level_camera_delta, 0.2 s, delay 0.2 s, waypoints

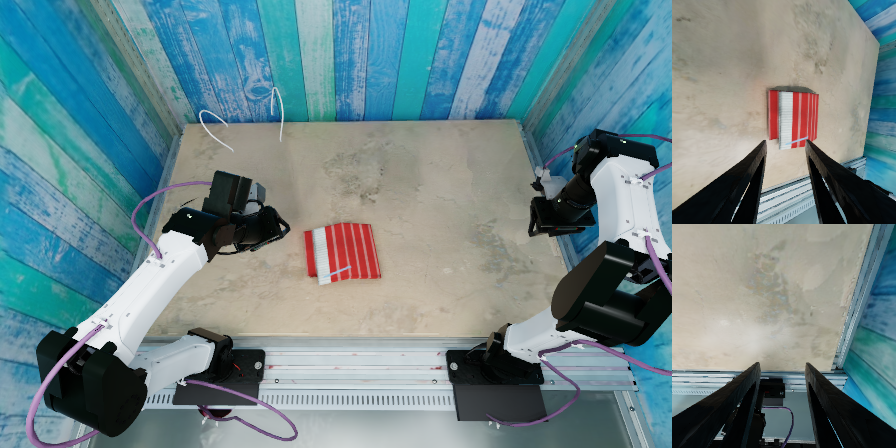R 429 672 357, 0 100 0, 100 0 0, 40. L -144 681 371, 42 81 40, 85 -51 13, 40. Camera 852, -2 87 49, 100 2 0

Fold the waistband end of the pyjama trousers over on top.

done
